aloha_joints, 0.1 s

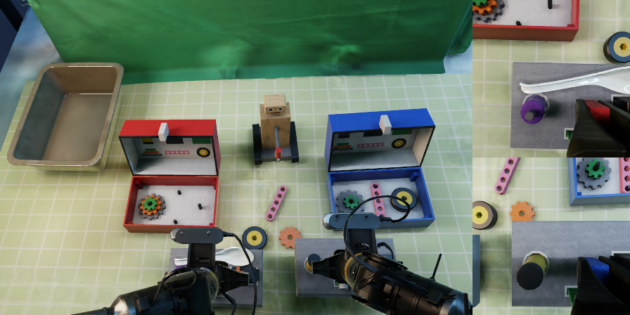R joints 57 77 -44 -24 51 68, 199 -127 102, 35 0 -94, 2 -100 1, 18. L joints -63 77 -40 26 50 -79, 177 124 83, 37 1 -93, 1 -100 -1, 18. Camera -2 5 851, 49 10 -87, 5 -100 -8
[-1.105, 1.352, -0.695, 0.458, 0.878, -1.381, 0.18, 0.994, 1.337, -0.764, -0.411, 0.890, 1.189, 0.18]

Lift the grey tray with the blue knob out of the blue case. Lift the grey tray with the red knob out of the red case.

[-1.157, 1.396, -0.667, 0.494, 0.823, -1.475, 0.00, 1.113, 1.366, -0.719, -0.487, 0.858, 1.379, 0.00]
